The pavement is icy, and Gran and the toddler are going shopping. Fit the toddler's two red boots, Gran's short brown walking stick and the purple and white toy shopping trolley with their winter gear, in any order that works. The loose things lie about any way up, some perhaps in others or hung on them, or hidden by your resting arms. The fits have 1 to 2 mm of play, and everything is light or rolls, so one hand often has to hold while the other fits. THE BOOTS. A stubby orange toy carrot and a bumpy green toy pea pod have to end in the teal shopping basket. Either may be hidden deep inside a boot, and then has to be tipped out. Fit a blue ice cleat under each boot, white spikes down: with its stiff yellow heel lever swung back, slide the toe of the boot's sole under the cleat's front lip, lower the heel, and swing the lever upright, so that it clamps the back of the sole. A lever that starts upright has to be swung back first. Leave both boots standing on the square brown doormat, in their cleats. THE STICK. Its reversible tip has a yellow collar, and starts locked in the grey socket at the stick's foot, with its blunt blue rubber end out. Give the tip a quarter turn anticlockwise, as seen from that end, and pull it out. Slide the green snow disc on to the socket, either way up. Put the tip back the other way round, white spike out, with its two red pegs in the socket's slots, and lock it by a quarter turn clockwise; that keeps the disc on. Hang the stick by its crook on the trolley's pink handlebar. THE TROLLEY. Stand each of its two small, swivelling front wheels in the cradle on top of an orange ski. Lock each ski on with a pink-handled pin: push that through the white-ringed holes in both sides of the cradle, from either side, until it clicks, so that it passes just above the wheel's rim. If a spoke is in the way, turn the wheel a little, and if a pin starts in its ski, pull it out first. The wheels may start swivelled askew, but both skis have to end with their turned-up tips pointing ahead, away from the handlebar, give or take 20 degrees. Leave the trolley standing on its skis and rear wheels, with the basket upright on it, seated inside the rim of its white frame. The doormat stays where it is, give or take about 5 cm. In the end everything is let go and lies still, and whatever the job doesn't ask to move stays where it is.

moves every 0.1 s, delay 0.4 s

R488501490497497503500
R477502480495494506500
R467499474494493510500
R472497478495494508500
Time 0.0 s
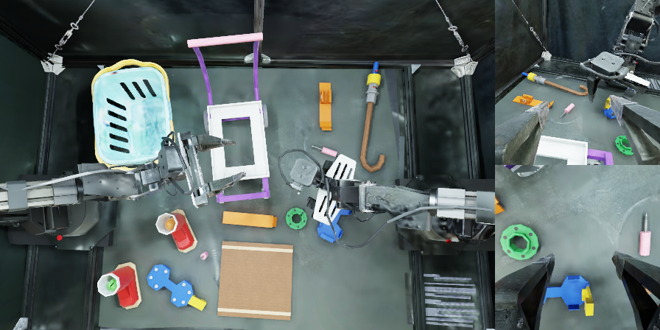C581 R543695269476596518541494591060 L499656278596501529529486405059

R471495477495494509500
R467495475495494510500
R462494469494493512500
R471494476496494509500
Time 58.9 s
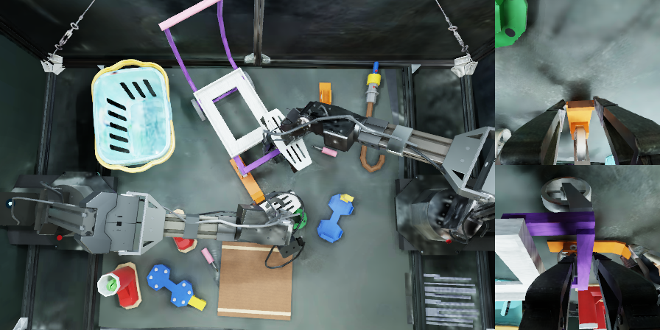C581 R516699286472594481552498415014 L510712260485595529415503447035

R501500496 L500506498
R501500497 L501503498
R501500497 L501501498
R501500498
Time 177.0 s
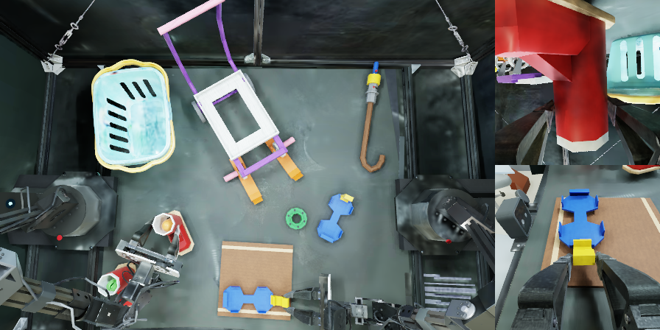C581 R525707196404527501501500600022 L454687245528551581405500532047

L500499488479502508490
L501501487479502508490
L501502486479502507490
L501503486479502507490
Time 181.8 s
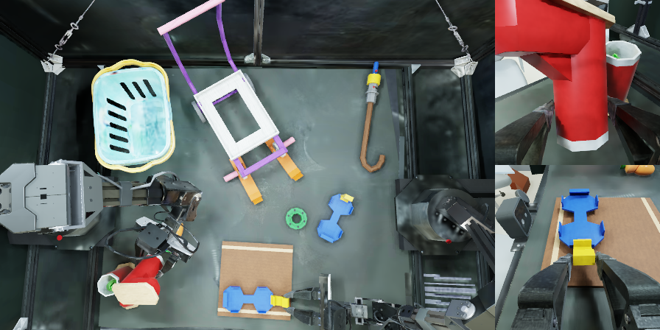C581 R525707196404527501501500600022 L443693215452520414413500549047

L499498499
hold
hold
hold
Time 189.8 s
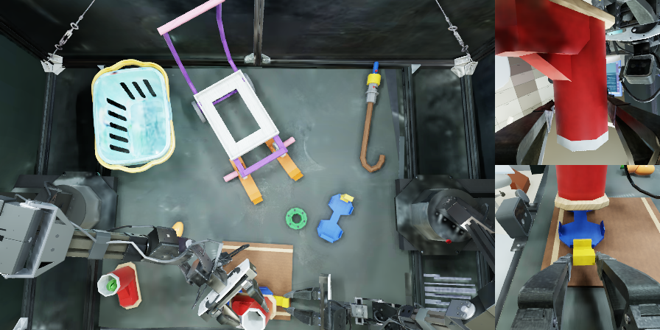C581 R525707196404528501501500600022 L509679193570529434571487569047

hold
L500503501
L499507501
L499509501
L498512501
L498509501
L497509501500500502490
L496511502
L496511502
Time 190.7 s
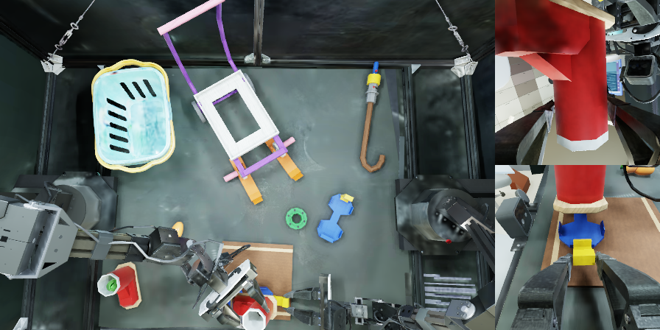C581 R525707196404528501501500600022 L510680193570528434571486569047

L497508502
L497506502
L496506501
L496506502
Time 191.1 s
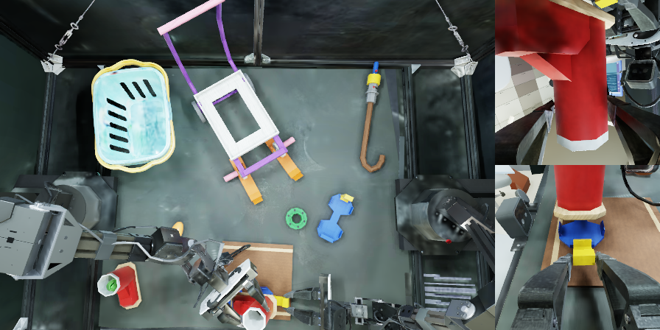C581 R525707196404528501501500600022 L510682193570529434571486569047

L496506502
L497504502
L498502501
hold
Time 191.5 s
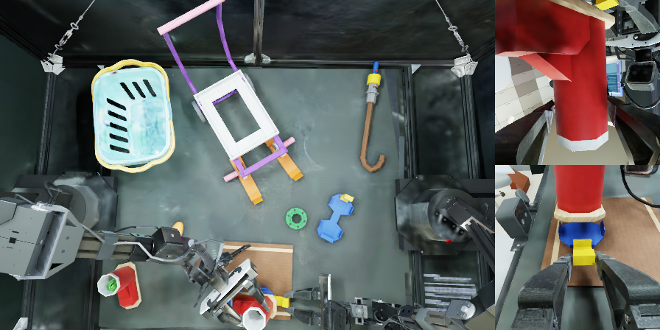C581 R525707196404528501501500600022 L509682193570529434571487569047

hold
hold
hold
hold
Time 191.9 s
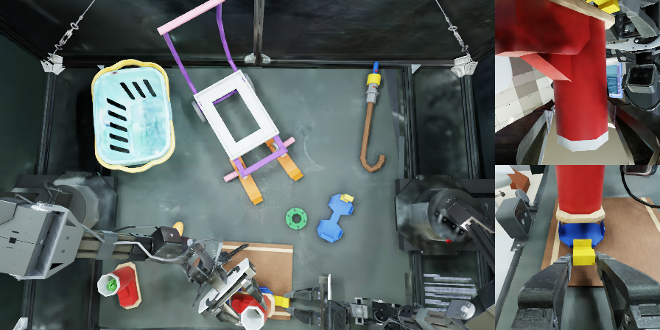C581 R525707196404528501501500600022 L509683193569530434571487569047

hold
L501504501
L501509502
L501511503
L501511503
L501508502
L501503501
L497504501500499502490
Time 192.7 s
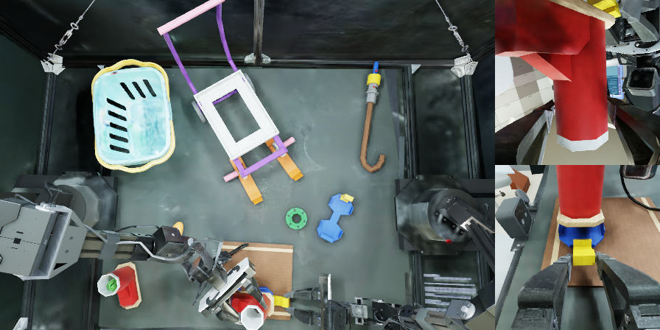C581 R525707196404528501501500600022 L509686193569530434571487569047

L494503501
L492503501
L489503500
L492501499
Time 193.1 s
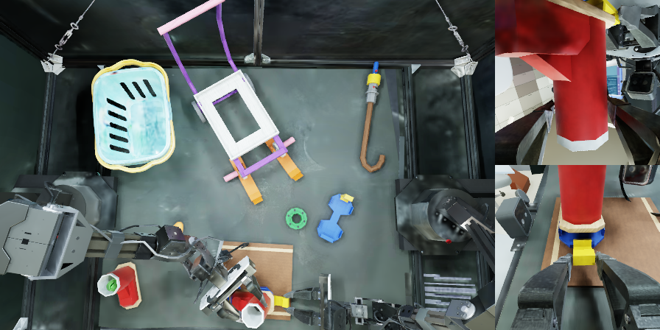C581 R525707196404528501501500600022 L509687194569529434571488569047

L494501498
L499503498502501505490
L503506498502501508490
L503505498502501506490
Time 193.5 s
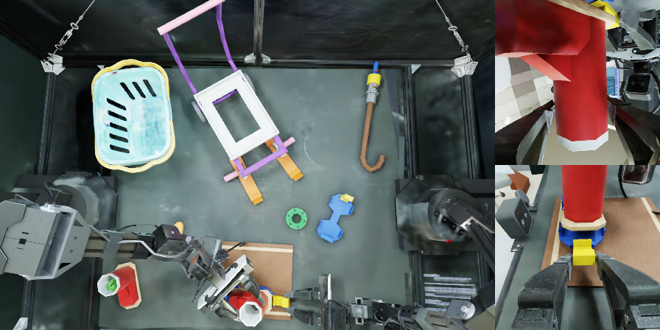C581 R525707196404527501501500600022 L507687194570529435570489570047

L504505499501501506490
L505506499501501507490
L505506499501501507490
L505507498501501507490
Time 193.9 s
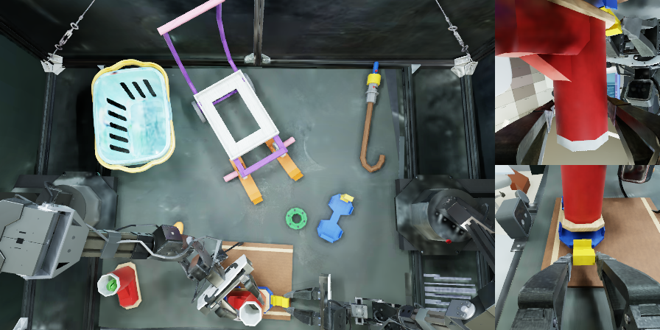C581 R525707196404527501501500600022 L508688194568534435571493570047

L505508499501500508490
L506507499501500507490
L504505499501500504490
L503503499
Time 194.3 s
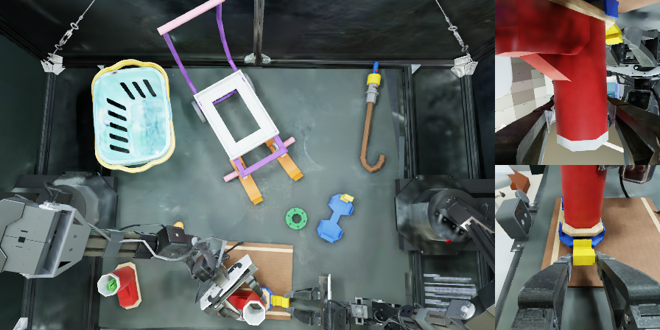C581 R525707196404527501501500600022 L509690194564539434572499569047

L502502499
L502503499
L501503500
L502502500
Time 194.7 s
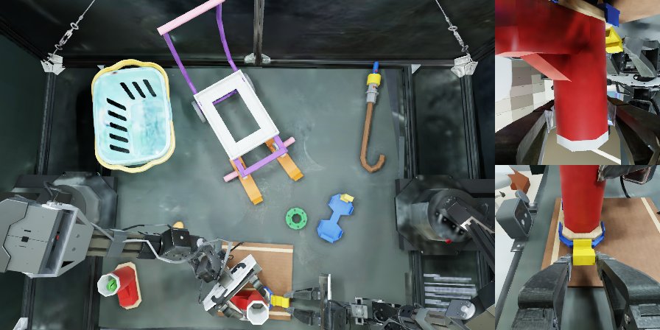C581 R525707196404527501501500600022 L510691194562543434572503569047

L501502499
L501502500
hold
L500502499
hold
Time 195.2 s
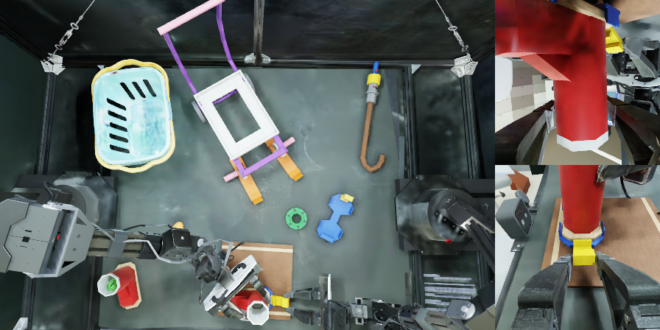C581 R525707196404527501501500600022 L510691194562543434572503569047

hold
R498498500500500493490 L499502500
R497496500500500487490
R496496501500500483490
R496495501500500482490
R495496501500500482490
R495496501499500482490
R496497501499501488490
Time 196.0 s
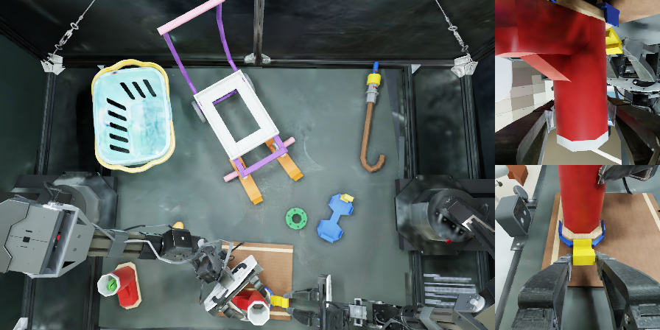C581 R524706196408539501501499600022 L511691194562543434572503569047

R497498500499500495490
R499499499499500498514
R498498499499500500511
R498498500499500500508
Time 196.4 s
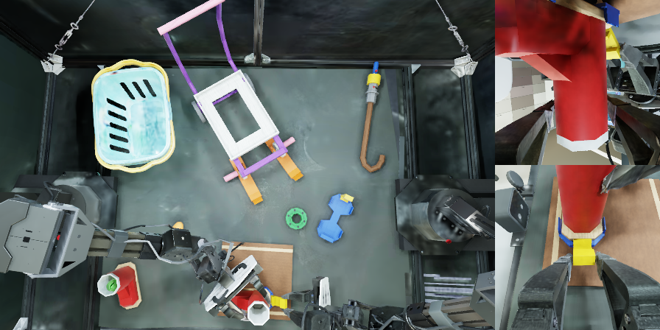C581 R523705196418557501500499600022 L511691194562543434572503569047

R496496501
R497497501
R497497501
R507490501
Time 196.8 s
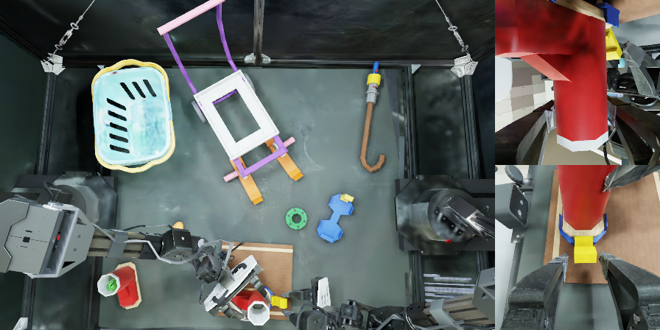C581 R524706195419558500500499600032 L511691194562543434572503569047

R517484501
R518490499499501509500
R515500496500500516500
R510508497501499520500
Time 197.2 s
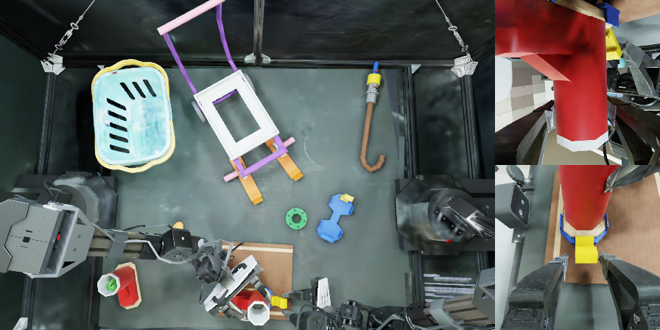C581 R524705196419558500500499600032 L511691194562543434572503569047

R509514499503499520500
R507510499502498513500
R505506499502498506500
R503503501501499501468
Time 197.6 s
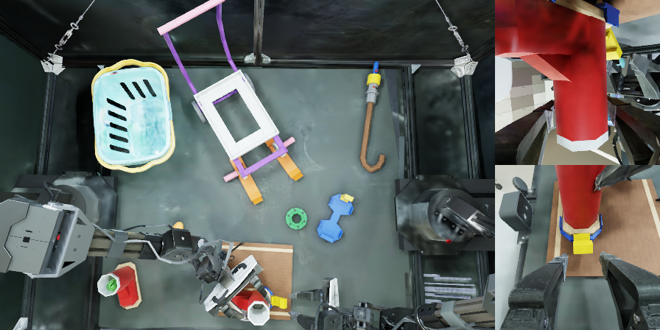C581 R528703195411545502503502600032 L511691194562543434572503569047

R504504501501500500468
R504505502501500499482
R504504502
R503504501
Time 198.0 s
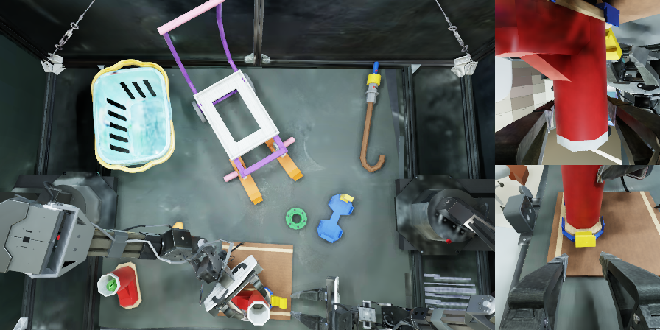C581 R529704195406534501501501600018 L511691194562543434572503569047

R502502500
R496504500
R489505500
R485500502
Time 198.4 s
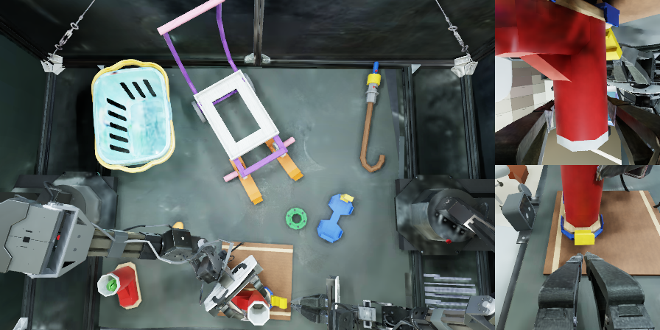C581 R529705195406534501501500600000 L511691194562543434572503569047

R483493503 L500502500
R482490502
R482487501
R483486500 L499502500
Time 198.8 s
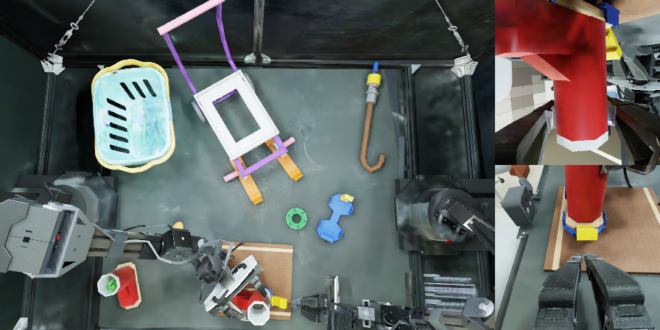C581 R528707195406535500500499600000 L511691194562543434572503569047

R484486500
R485486500498501503500
R486485500498501503500
R486486501498501503500
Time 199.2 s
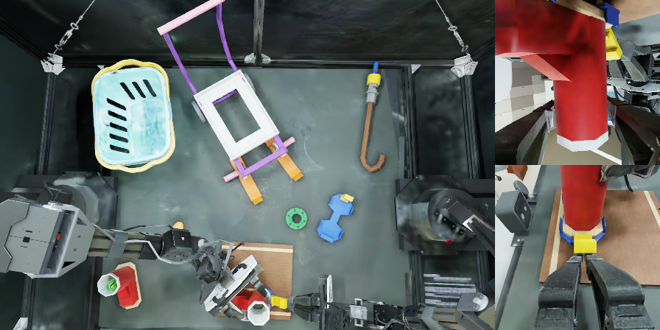C581 R525707195407537501500498600000 L511691194562543434572503569047

R485486501498501503500 L499502501
R484485501498502503500
R487487502498502502500
R489488502498502502500
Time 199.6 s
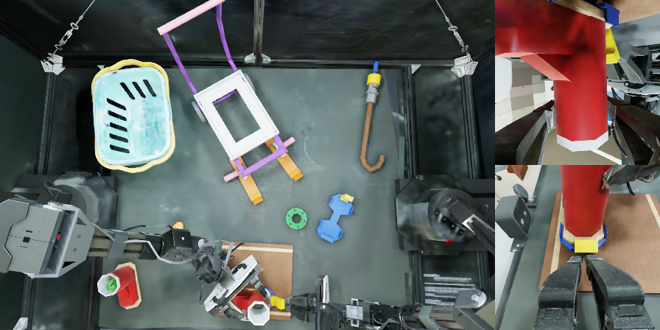C581 R523706195407537501500498600000 L511691194562543434572503569047

R491489502499501502500
R491488502499501503500
R491488501498501503500
R491488502498502503500
